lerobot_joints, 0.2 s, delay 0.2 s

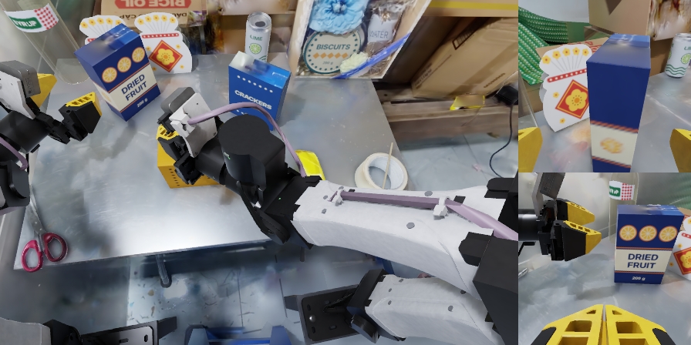R joints 41 88 32 45 -5 -2, 315 67 172, 68 71 -19, 72 -69 0, 0. L joints 18 109 40 61 50 5, 445 242 136, 84 -53 -10, -53 -84 1, 86. Camera 59 -8 551, 40 -15 -91, -16 -98 9
{"right_j1.pos": 41.0, "right_j2.pos": 87.6, "right_j3.pos": 31.8, "right_j4.pos": 44.7, "right_j5.pos": -4.8, "right_j6.pos": -1.5, "right_grip.pos": 0, "left_j1.pos": 17.8, "left_j2.pos": 109.3, "left_j3.pos": 39.6, "left_j4.pos": 61.2, "left_j5.pos": 50.4, "left_j6.pos": 5.4, "left_grip.pos": 91}

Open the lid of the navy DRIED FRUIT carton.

{"right_j1.pos": 42.1, "right_j2.pos": 88.2, "right_j3.pos": 33.4, "right_j4.pos": 44.1, "right_j5.pos": -1.5, "right_j6.pos": -1.0, "right_grip.pos": 0, "left_j1.pos": 17.8, "left_j2.pos": 109.3, "left_j3.pos": 39.6, "left_j4.pos": 61.2, "left_j5.pos": 50.4, "left_j6.pos": 5.4, "left_grip.pos": 92}
